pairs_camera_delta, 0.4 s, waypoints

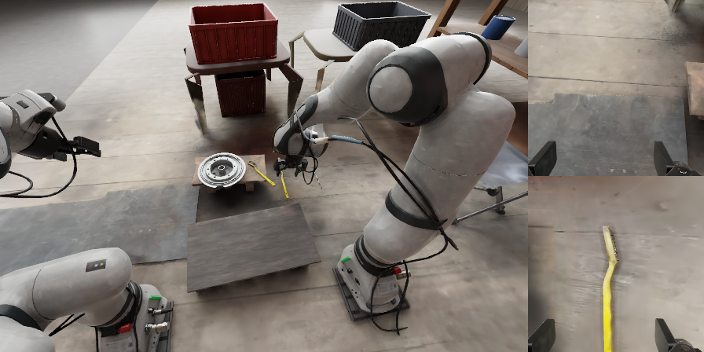R 107 -2 985, -21 64 74, 97 1 26, 89. L -521 -57 594, -7 18 98, 99 -13 10, 89. Camera 821, 0 -63 -78

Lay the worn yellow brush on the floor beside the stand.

R: position x=-4 y=+6 z=+4 rotation rx=+0.0 ry=+0.4 rz=-0.3 grip=-20
